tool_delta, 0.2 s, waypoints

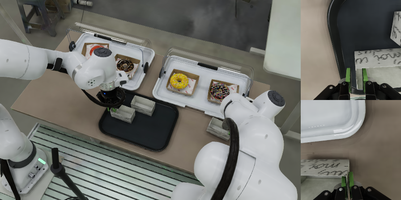R 368 1100 543, -19 98 9, 88 21 -43, 7. L -180 1096 670, 0 99 -14, 93 -5 -36, 25. Camera 1142, 0 84 55, 100 0 0

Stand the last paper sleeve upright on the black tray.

R500497487504500500501 L501500501500500500501
